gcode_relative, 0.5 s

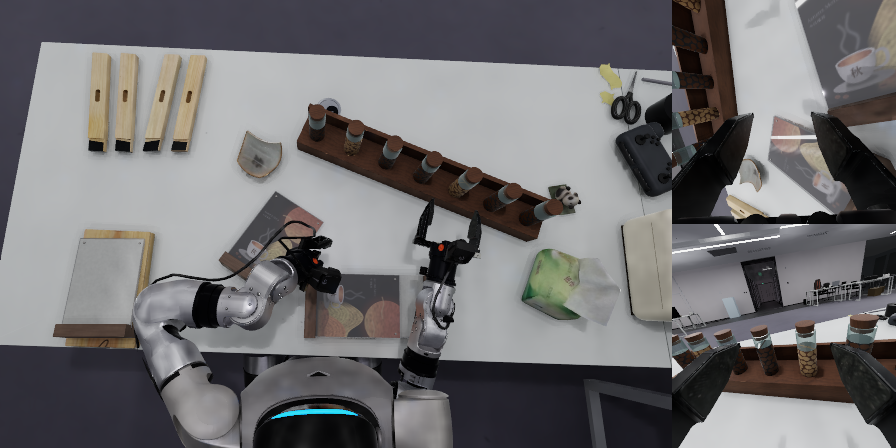R 322 -257 153, 96 -25 9, -23 -96 -17, 85. L 250 -14 104, 32 -48 -82, -79 33 -51, 56. Camera 155 2 849, 20 -5 -98, -2 -100 5

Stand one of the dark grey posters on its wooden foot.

T2 G91 G1 X-34.3 Y9.3 Z2.3 A9.4 B1.8 C-17.8 S56.5
